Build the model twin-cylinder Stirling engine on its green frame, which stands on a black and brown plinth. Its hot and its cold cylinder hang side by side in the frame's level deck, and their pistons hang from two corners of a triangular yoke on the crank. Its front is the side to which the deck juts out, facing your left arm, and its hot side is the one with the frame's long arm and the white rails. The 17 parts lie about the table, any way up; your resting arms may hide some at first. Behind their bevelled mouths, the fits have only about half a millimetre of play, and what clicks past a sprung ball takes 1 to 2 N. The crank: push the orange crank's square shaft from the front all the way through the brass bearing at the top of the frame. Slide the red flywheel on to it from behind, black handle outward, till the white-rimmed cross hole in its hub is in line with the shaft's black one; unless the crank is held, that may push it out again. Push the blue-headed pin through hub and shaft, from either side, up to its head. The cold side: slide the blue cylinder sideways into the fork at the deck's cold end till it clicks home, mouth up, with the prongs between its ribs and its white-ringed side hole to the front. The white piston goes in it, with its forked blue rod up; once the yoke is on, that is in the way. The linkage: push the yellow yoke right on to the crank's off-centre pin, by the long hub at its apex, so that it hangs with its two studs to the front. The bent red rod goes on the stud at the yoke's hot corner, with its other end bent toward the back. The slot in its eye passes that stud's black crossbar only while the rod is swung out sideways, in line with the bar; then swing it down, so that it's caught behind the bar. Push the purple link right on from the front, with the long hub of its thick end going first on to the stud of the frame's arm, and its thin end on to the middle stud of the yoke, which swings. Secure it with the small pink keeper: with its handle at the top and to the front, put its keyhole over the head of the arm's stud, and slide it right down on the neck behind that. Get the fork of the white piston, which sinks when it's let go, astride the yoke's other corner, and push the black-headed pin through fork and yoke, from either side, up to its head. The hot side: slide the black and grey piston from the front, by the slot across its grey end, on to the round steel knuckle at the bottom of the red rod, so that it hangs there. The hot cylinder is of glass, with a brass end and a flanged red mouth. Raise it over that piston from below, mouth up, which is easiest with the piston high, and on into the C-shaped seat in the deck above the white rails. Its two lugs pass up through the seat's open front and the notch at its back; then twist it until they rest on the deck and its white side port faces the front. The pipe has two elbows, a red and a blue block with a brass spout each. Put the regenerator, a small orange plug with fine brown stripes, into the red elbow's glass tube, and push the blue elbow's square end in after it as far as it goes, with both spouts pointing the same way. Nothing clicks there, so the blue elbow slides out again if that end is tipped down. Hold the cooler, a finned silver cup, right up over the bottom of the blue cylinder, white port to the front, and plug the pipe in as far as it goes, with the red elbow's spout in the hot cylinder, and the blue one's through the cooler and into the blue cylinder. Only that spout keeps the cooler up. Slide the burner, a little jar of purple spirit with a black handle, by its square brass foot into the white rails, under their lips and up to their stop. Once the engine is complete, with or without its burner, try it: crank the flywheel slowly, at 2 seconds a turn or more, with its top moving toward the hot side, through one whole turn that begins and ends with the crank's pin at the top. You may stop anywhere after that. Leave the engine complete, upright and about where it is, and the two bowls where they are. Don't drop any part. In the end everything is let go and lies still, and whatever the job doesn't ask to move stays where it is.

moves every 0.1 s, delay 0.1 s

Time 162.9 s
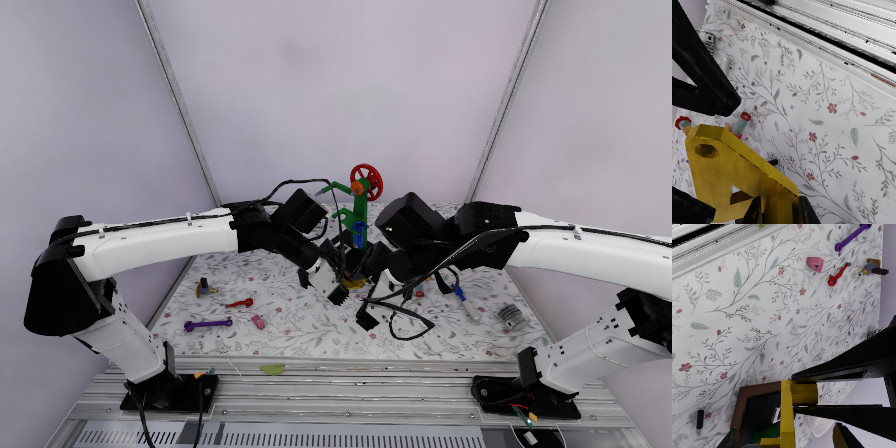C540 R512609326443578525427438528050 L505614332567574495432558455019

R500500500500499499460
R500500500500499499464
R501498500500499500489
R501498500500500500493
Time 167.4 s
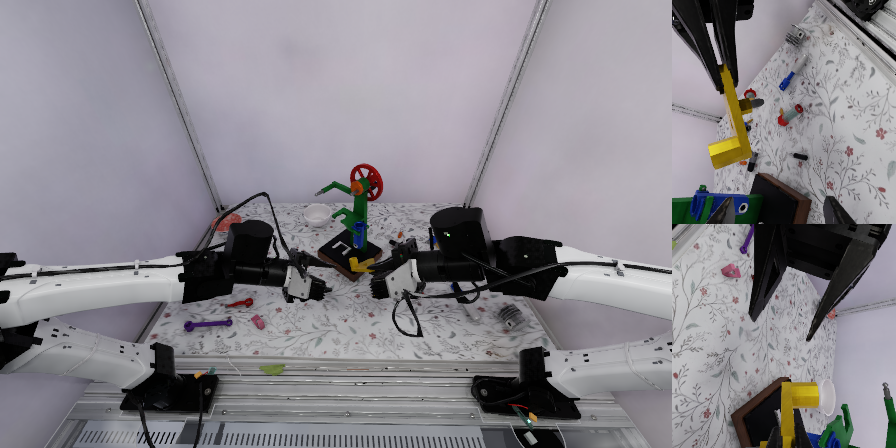C540 R516604332419546536479420556007 L497610333590539518482574435050

R498478508491514525493 L504460514500479467500
R498477507491514525493 L502460513500479467500
R498478507491515526493 L501461513500479467500
R498480506491515526493 L500464514499479467500
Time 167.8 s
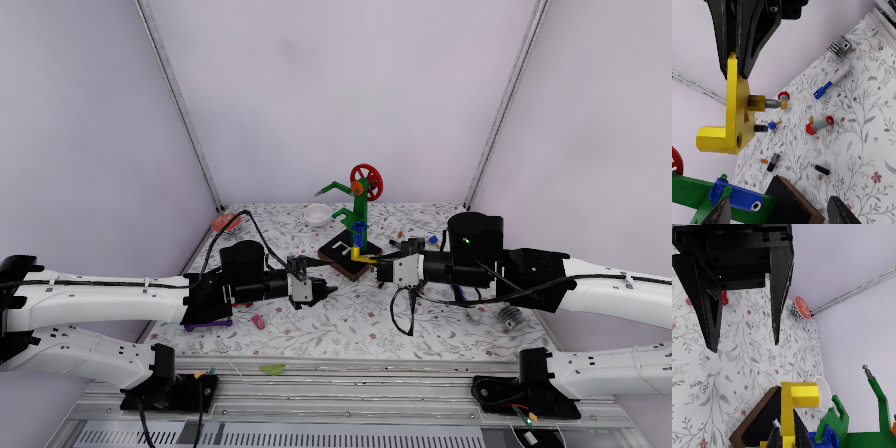C540 R515598333415531542504424564007 L499607333593519532508575434053

R499480507491515526493 L499468515498479468500
R499480509492516526493 L496468515498479468506
R500480510492516526493 L494466514498479467506
R501483512492517526493 L492467512498483472500
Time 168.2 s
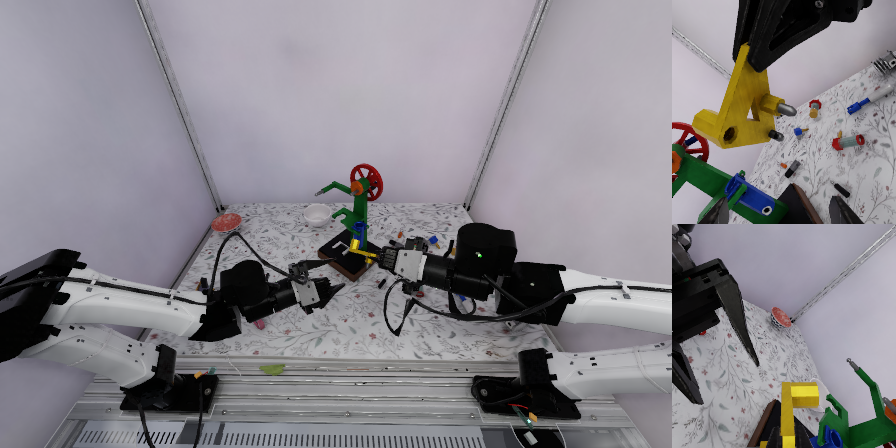C540 R514592333415516551528433569007 L501606335589501545532570436057

R501486514491517526493 L491470510499487478500
R500491516491517526493 L489472509499491484500
R499496517491517525493 L491477507499494488500
R499500518491517525493 L493484504499496491500
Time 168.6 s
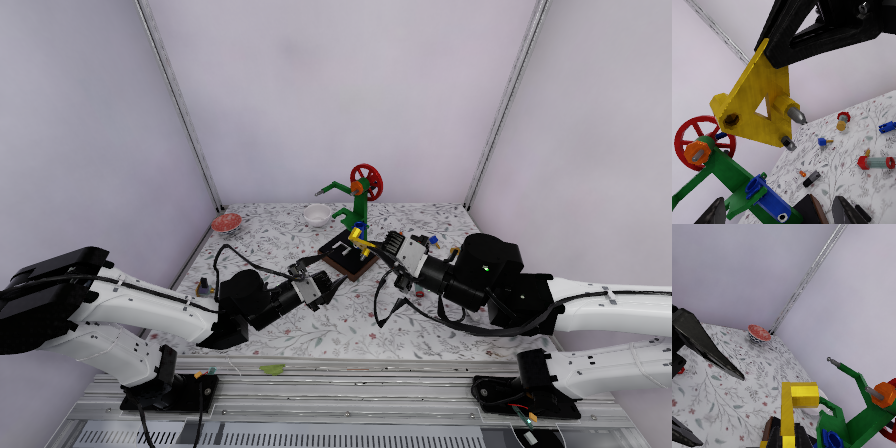C540 R513587335421502561551448568007 L501602337583488554548565440058

R500501518492516524493 L495487503499497492500
R502501515494513520493 L496489502499497494500
R504502514495510516493 L498493501499498496500
R504503512496509514493 L499497500
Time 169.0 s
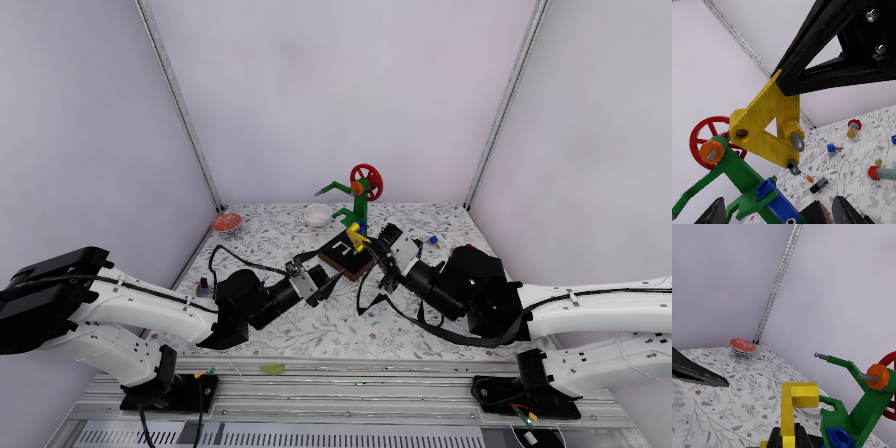C540 R511587339430492571568464564007 L499598338581483556554561441058

R502506511496508513493
R500512511496507511493
R499514509496506509493
R500511506498505506493
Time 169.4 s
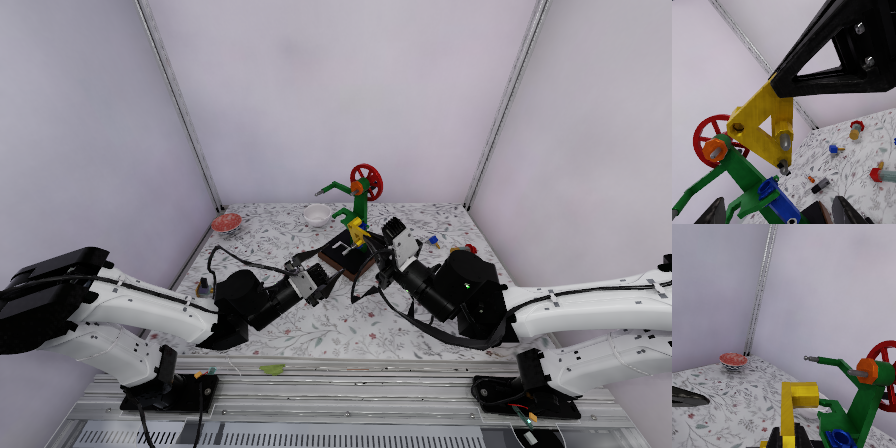C540 R511586342436486576576476560007 L499598338580483557555560442058

R501508504499503503493
R501508502
R500510501
R500511501
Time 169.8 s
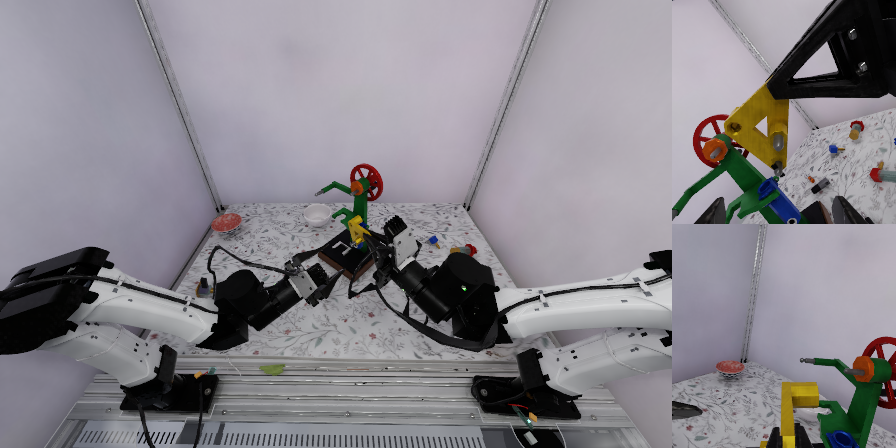C540 R511585343439483578579481558007 L499598338580483557555560442058

R499512501
R499512501
R498509501
R499504500
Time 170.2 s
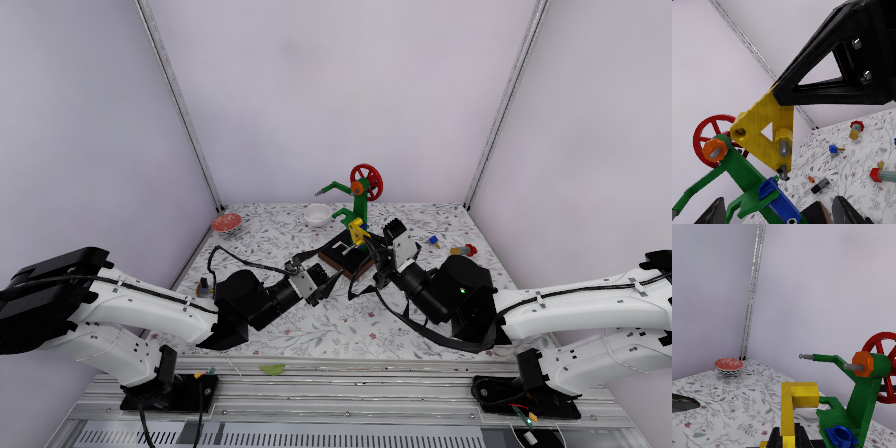C540 R512588344439484578579480558007 L499598338580483557555560442058

hold
hold
hold
hold
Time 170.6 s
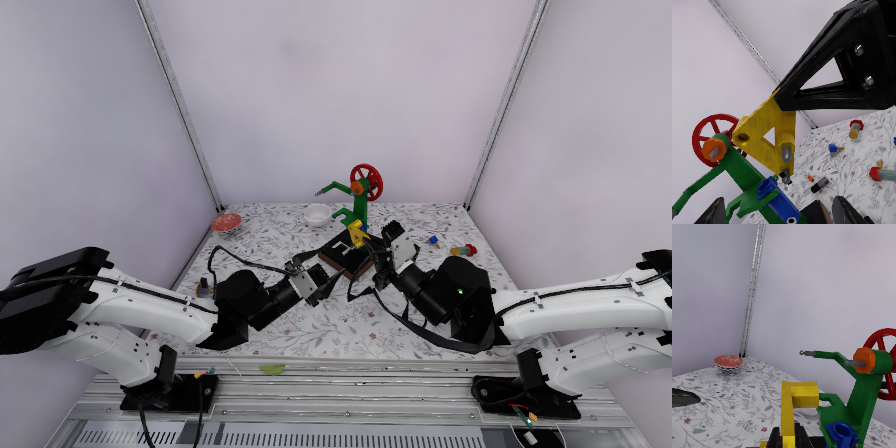C540 R511589344439485578579480558007 L499598338580483557555560442058

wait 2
L505498504
L509498508499500499500
L514497511
L517501513
L519506514
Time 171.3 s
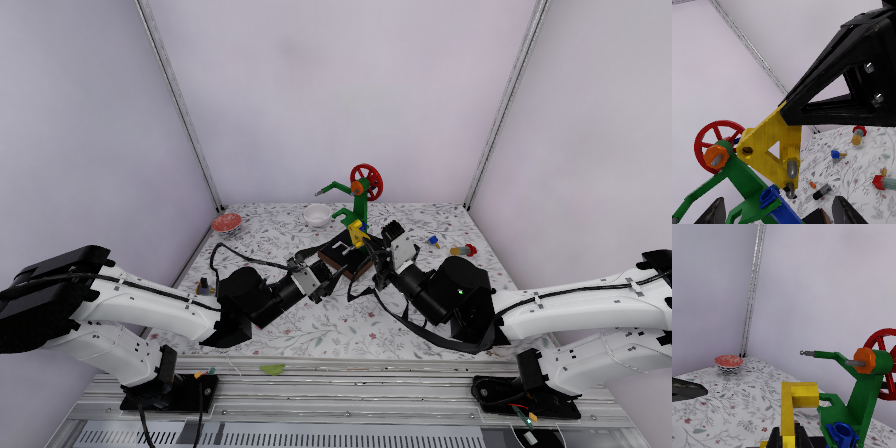C540 R511589344439485578579480558007 L501596338580481557556559442058

L518507515
L513506513
L512505512
L511505511
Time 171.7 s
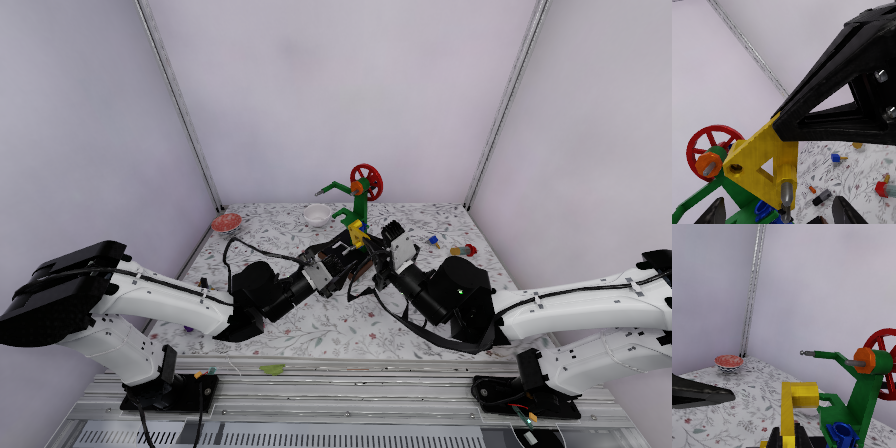C540 R511589344439485578579480558007 L506595341580482557556559442058

L512505512
L509508511
L508508510
L508507511
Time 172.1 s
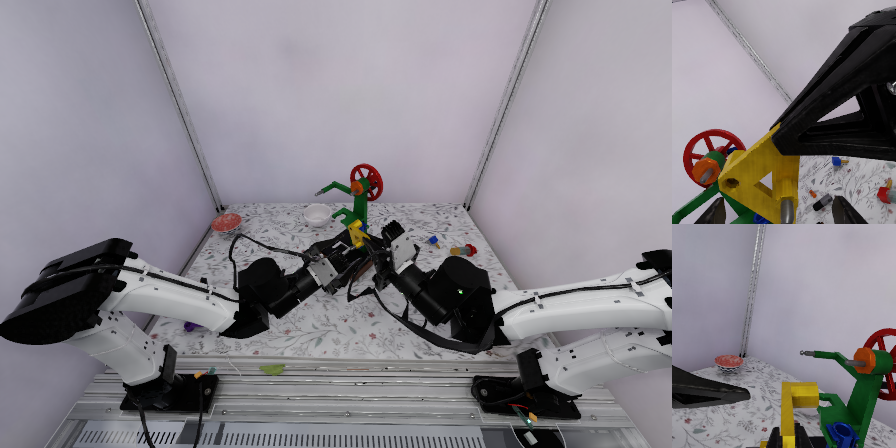C540 R511589344439485578579480558007 L508595342580481557556559442058

L510506512
L511506512
L508508510
L506508508
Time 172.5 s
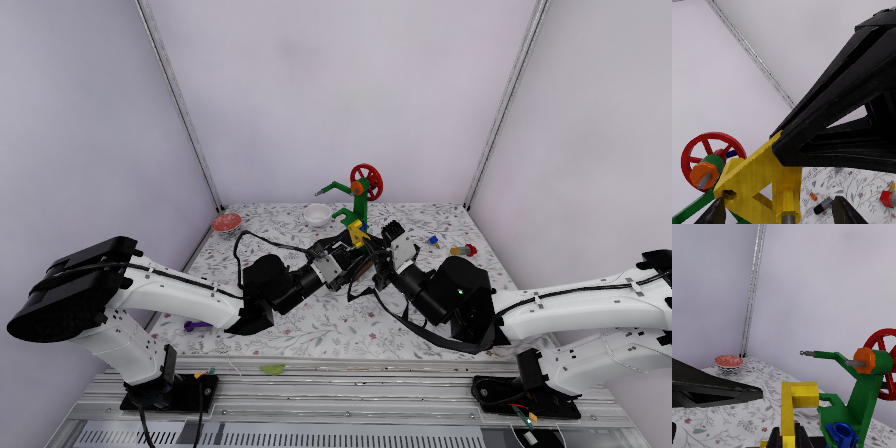C540 R511589344439485578579480558007 L510594344580481557556559442058

L503508507
L503508508
L503507508
L503507507
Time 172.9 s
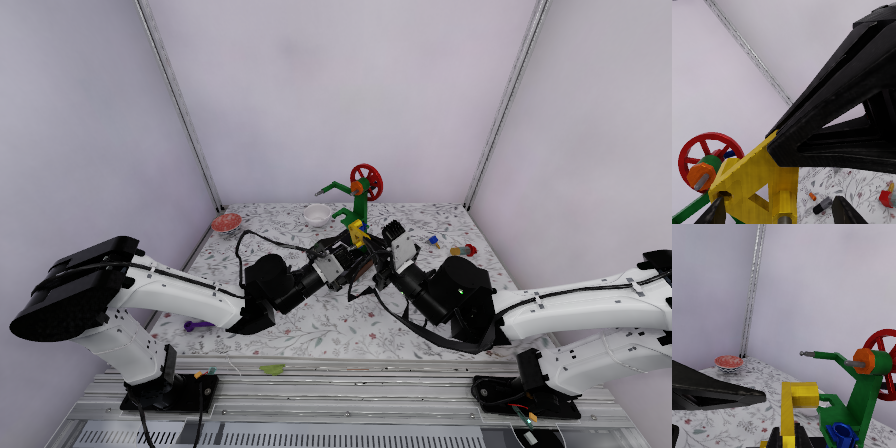C540 R511588344439485578579480558007 L511594344580482557555559441058

L503507506
L502505503
L501502501
hold
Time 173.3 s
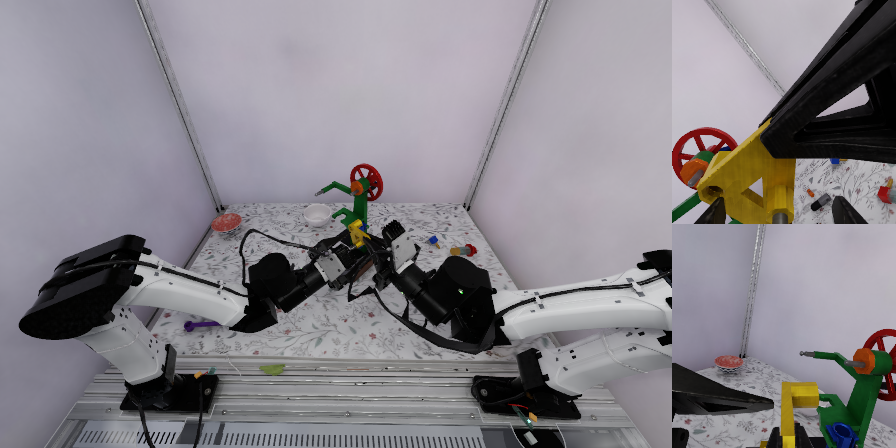C540 R511588344439485578579480558007 L511596346580483557555559441059

hold
hold
hold
L500499500500500499460
L500499500500500499460
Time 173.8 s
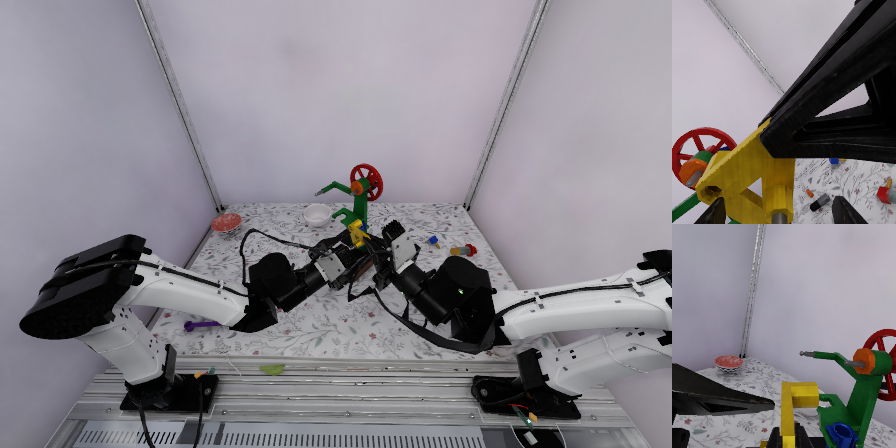C540 R511588344439485578579480558007 L511596346580484557554559440051

L500499500500500499460
L500499500500500499480
L500499499500500499487
L500499499500500499487
